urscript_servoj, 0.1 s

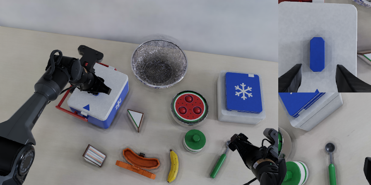R joints 12 66 -31 0 20 37, 290 -285 149, 61 2 -79, -44 -82 -36, 100. L joints -6 102 -82 -7 53 13, 417 214 168, 31 -13 -94, -30 -95 3, 45. Camera 8 -3 963, 45 7 -89, 16 -99 0
servoj([0.2059, 1.1572, -0.5410, -0.0076, 0.3500, 0.6497]) # right
rq_move(0) # right
servoj([-0.1024, 1.7863, -1.4248, -0.1272, 0.9293, 0.2309]) # left
rq_move(141) # left

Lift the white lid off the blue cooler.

servoj([0.1834, 1.3035, -0.6488, 0.0204, 0.3702, 0.7733]) # right
servoj([-0.1300, 1.8028, -1.4386, -0.0641, 0.9086, 0.1653]) # left
rq_move(138) # left
